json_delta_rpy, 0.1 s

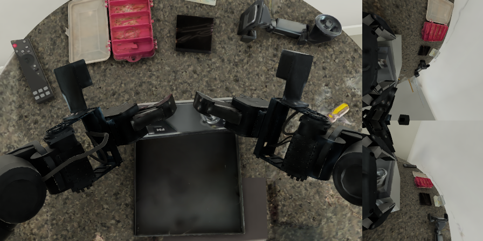R 435 -63 177, 60 59 -54, 17 -75 -63, 107. L 431 42 175, 60 -59 -54, -15 -75 65, 107. Camera 150 6 910, 31 -1 -95, -4 -100 0

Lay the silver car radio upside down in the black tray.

{"right": {"position": {"x": -5.0, "y": -0.5, "z": -2.3}, "rotation": {"roll": 0.0, "pitch": 0.2, "yaw": 0.0}}, "left": {"position": {"x": -5.1, "y": -0.2, "z": -1.5}, "rotation": {"roll": -0.3, "pitch": 0.0, "yaw": 0.0}}}
